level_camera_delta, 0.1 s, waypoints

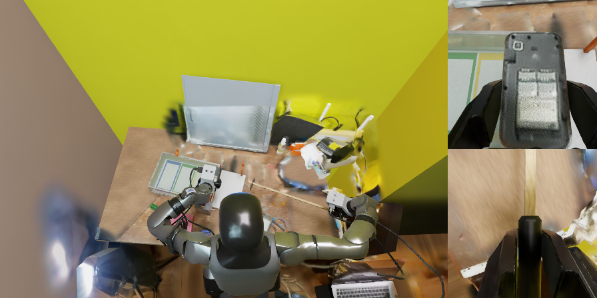R 406 1045 315, -31 94 14, 41 0 91, 18. L -73 1039 456, 17 70 69, 97 0 -23, 56. Camera 1156, -2 87 50, 100 2 0

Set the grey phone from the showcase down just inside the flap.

R500500500500499500482 L519497495500499500459
